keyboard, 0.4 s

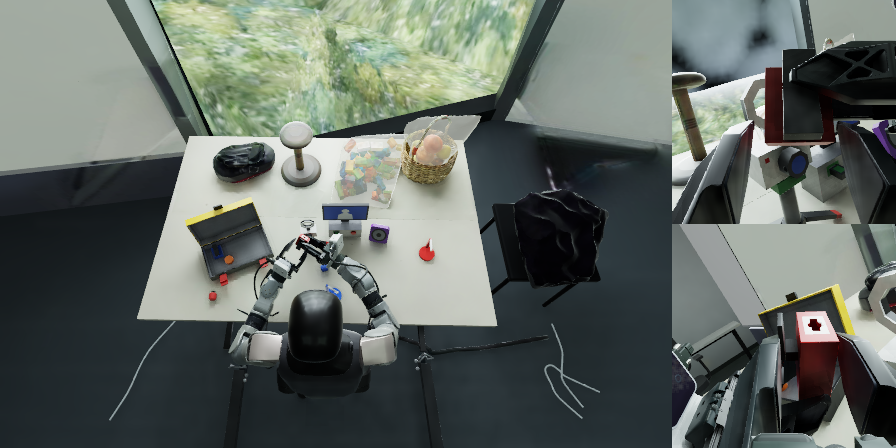R -104 1015 483, -84 -19 51, 38 46 80, 28. L -118 1035 480, 55 -30 78, 83 21 -51, 45. Camera 1193, 0 88 47, 100 0 0

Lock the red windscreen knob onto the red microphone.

R> s1 x28
